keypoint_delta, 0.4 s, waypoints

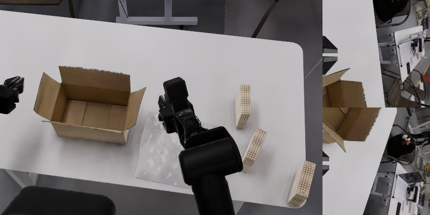R 11 1005 555, -31 55 77, 92 -2 39, 6. L -397 1002 609, 25 54 80, 95 1 -31, 6. Camera 1201, 0 88 47, 100 0 0

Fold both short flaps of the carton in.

R474528520506526481494527477 L508529518494528478505529475
